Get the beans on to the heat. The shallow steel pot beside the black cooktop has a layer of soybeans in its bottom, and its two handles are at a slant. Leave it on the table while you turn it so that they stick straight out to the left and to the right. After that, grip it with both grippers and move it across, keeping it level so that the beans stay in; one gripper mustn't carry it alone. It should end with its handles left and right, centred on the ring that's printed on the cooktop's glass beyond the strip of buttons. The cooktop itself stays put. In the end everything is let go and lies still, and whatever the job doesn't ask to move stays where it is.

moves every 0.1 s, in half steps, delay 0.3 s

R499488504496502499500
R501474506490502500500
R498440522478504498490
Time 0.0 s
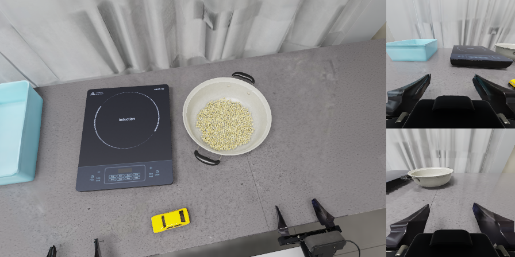C564 R571674278482522596598498519100 L425673253481517597598501519100

R495404538472504499490
R488386563467502500487
R482388580465500501491
R477402597467496504489
R473414607469490504492
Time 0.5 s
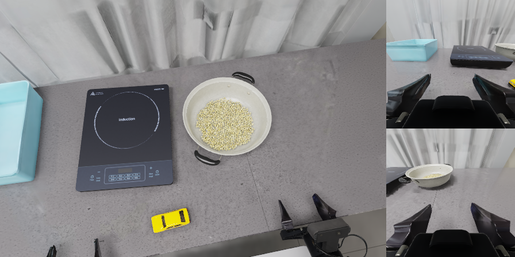C564 R570666282484537592598500517088 L425673253481517597598501519100

R471428617472486507490
R470438621474484509493
R474454623477482512490
R474464623479480514492
R478474622482478517490
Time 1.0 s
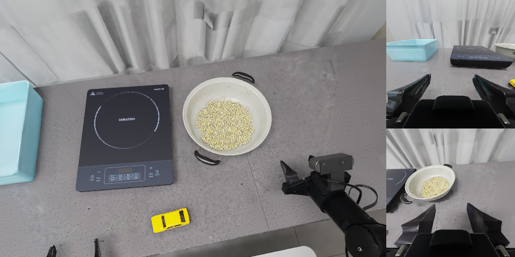C564 R565649307479561577598508520069 L425673253481517597598501519100

R479482620486478520493
R484492615488474520491
R484498611491472523493
R487500595495472524492
R489500579497472524494
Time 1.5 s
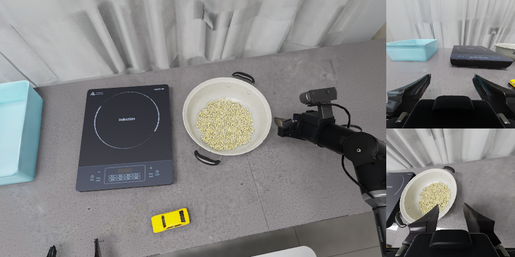C564 R564652335467570563594520527054 L425673253481517597598501519100

R485482548502476521495
R482462521504480519500
R476438495509484514500
R473422481512486512500
R473414472512488511500
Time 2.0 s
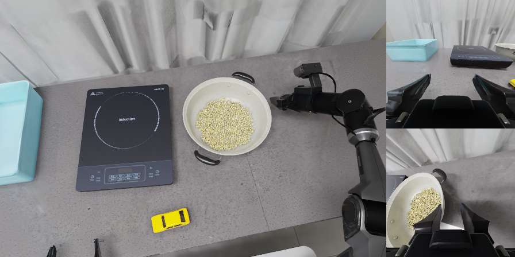C564 R567667358453572551588533534042 L425673253481517597598501519100

R473414470512488511500
R473416470510488510500
R473416470510488510500
R475424473511490508500
R482440478509494506500
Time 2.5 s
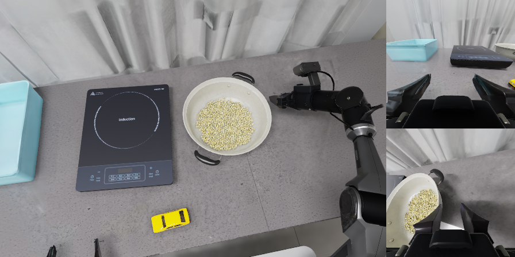C564 R567668360451571550587535536042 L425673253481517597598501519100

R491466486506496503500
R495490493
hold
R500504500
hold
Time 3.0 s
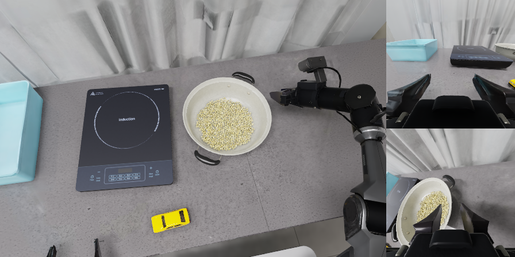C564 R564658357446566552583536541042 L425673253481517597598501519100

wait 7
R495512505
R488520508
R474542517
R460562525
R458570528
R460568527
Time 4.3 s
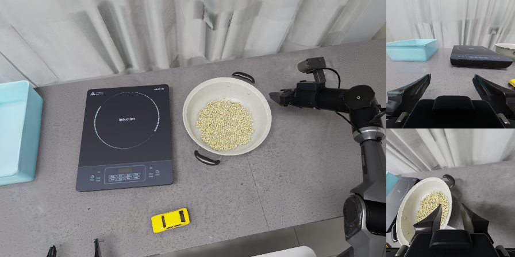C564 R562660357446566552583536541042 L425673253481517597598501519100

R469550521
R475536515
R484520509500500498495
R491508504500500498495
R496504501500500498490
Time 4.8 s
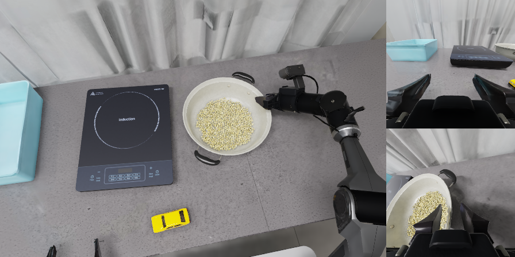C564 R556672361445566551583537541042 L425673253481517597598501519100

R496502499500500500490
R496502499500500500490
R496500499500500498490
R496500499500498498490
R496500499500498498490
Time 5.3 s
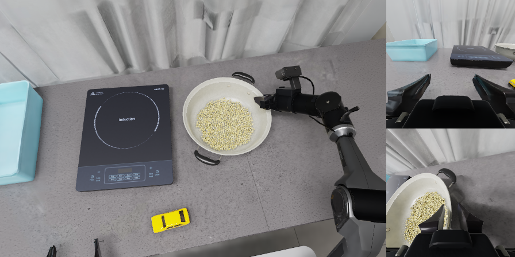C564 R555673362446566552584537540027 L425673253481517597598501519100

R500500500500500500491
R500500500500500500493
R504500501500500498495
R504502501501498496495
R504500499503496496495
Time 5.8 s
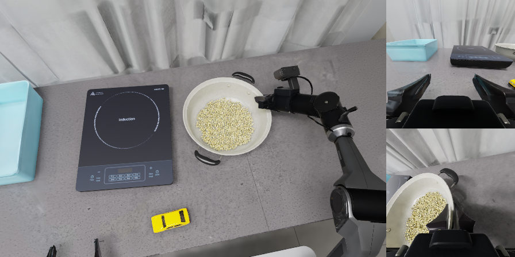C564 R553673362445566551583538540008 L425673253481517597598501519100

R504500499503496496495
R504500499503496496495
R507502495503502496505
R512502492501508496500
R520504481499524496500
R528506473496536497500
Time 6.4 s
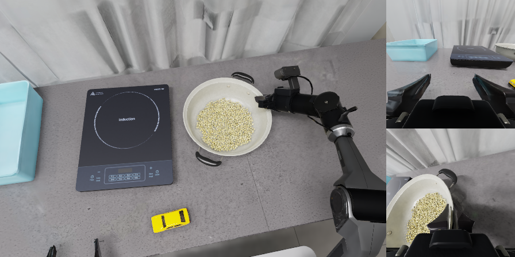C564 R553673362445566552584539539007 L425673253481517597598501519100

R531506465496548497500 L506486503496502497500
R534506464494558499500 L511474508495506495500
R538506463494564501500 L522436525487512491500
R542506463493568503500 L531392539486516487500
R542508461495568505500 L539364563487516485495
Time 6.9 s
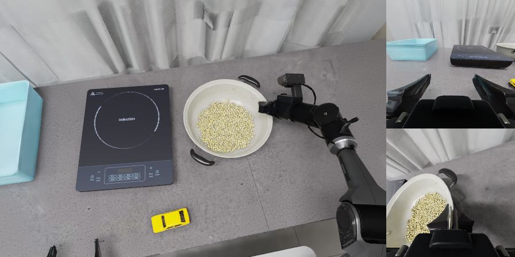C564 R556673355458569560591537521008 L426675253482520596598501519100

R539506459495568505500 L542360579485516483495
R533508456497568506500 L544374596483514482493
R525510454497566506500 L546384607483510484495
R517510454497564506500 L551400616484504489495
R513512456497560506500 L552410620487502491500
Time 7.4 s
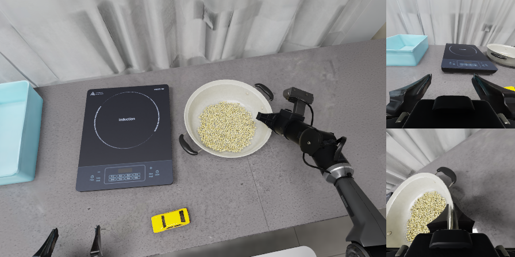C564 R560673344482573566592536485008 L432658263494534594599494508094

R510512467497548504500 L558424621489500494500
R512512480500534502500 L562434622491500496500
R513510494500520500500 L568444619494498497495
R514510501500512498500 L573450616496496497495
R513510505501508496522 L579462609498494498495
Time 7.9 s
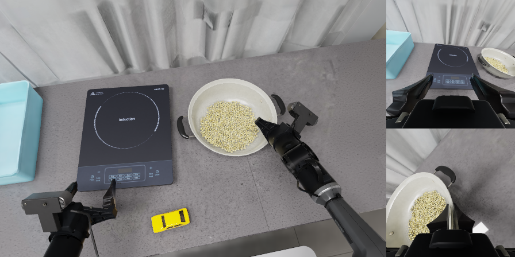C564 R561673334505575566579537452008 L444645288502550586599487506088

R513510505501506494522 L582468604500492500500
R512496500503504494516 L584474594504490501500
R509480498503500494505 L585476588506490501500
R517450497507486493515 L585480578510490502500
R525426499512474490513 L586482572512488502500
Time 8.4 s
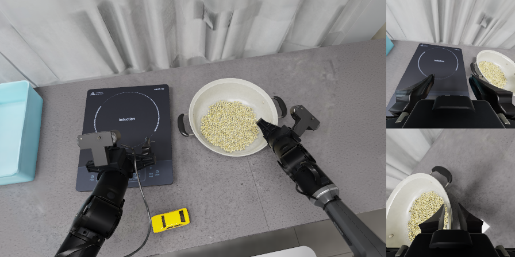C564 R563674332509576564575537445031 L465649316501560580599486509082

R531420527521458488519 L580482558514488503495
R532428547525448485514 L572476549514486501495
R521450549523458488506 L534450525516488501500
R517462558525458489513 L510430512518490501500
R512470553522472494513 L485408503518490500500
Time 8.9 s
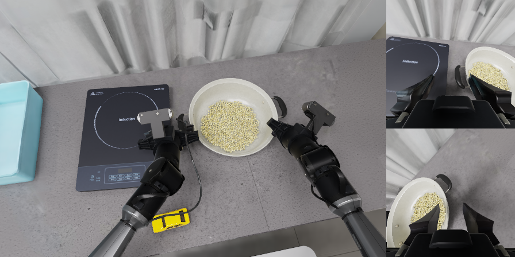C564 R569663332500574568586535462058 L489665332498563578598487513077

R519472569524466492506 L489406504520490500500
R517478560519476496500 L484402501518490501500
R518484565522468492500 L480402496518490501500
R514490564520462494500 L473398495518492501500
R510494555517466495500 L469394494518492501500
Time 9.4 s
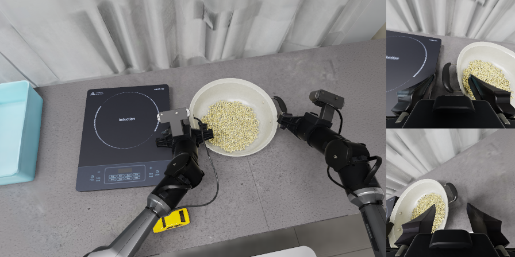C564 R572659340484567572594532491071 L495670335497563577598487514077

R503494539515474499505 L469392494518492501500
R497494524509490504500 L469392494518492501500
R497494516505498507500 L473402493516494499500
R498496512502504509500 L481422492515496499500
R498496512500504508500 L489450494509498498500
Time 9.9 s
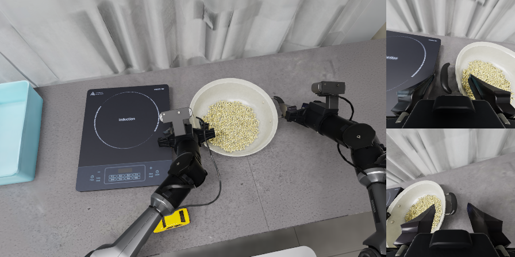C564 R574658347471562573595525517075 L494668335495562578598488516077

R498496512500506510500 L496480497
R498496512500506510500
R498498508498506508500
R499496506499504506500
R499496504
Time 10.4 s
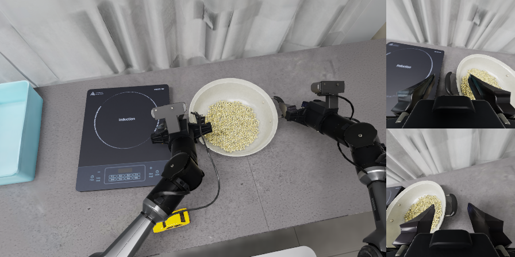C564 R574658348470561574595525518075 L492657335494557582598487517077

hold
hold
hold
R497510506 L503506494
R493518513500498500500 L506508491500498500500
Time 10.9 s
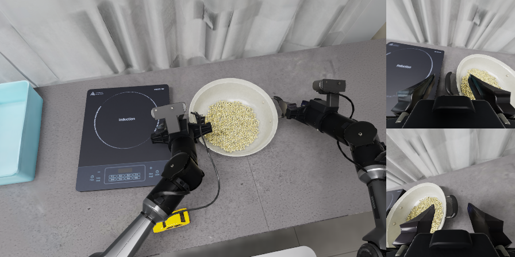C564 R574658348470560574595528516075 L492657335494557582598487517077

R485540526500494500500 L507526493500494500500
R477558534500490498500 L506538499500492502500
R475560534502490498500 L501556515499492504500
R476554530502492498500 L499572528497494506500
R479542522502494498500 L497576534497496506500
R479536514 L497570536
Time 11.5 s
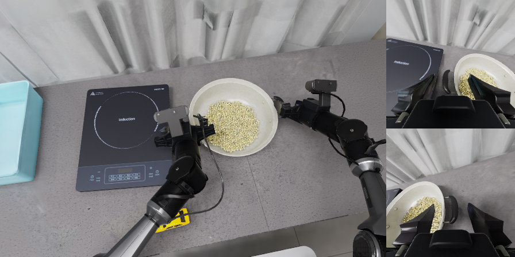C564 R571665353468560573594529518075 L494659334493556582597484519077

R482526507 L496552532
R484518501 L490536529
R487510495 L488520520
R487504491 L489506512
R488502489498494500460 L490500508502498502460
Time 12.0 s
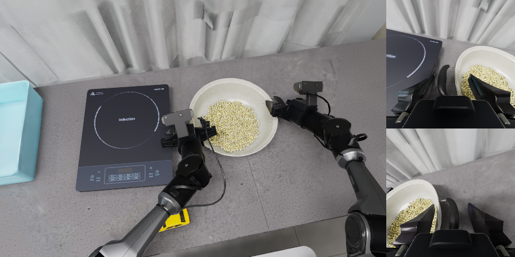C564 R569674359468559574594528519075 L495673339491558581597486521077

R486500487498494500460 L491498506502498502460
R496502489498496500460 L489500506502498502460
R504506491498498498468 L489500506501498504465
R502506490498496498468 L491500504501498504465
R502506490498496498468 L493500505502500502465
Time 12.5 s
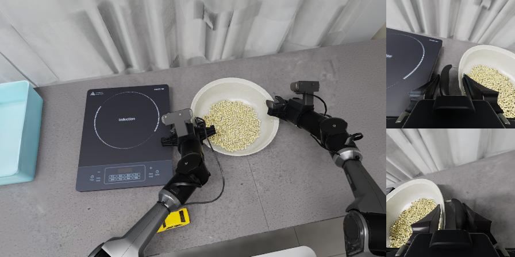C564 R567673359466559573594529520048 L495674340491558581597485521050

R502498490 L493492505
R502490490498498498490 L491486502
R500470490 L489464504
R498450489500500498490 L487444506502500502490
R496420489502502498490 L487416506502502502490
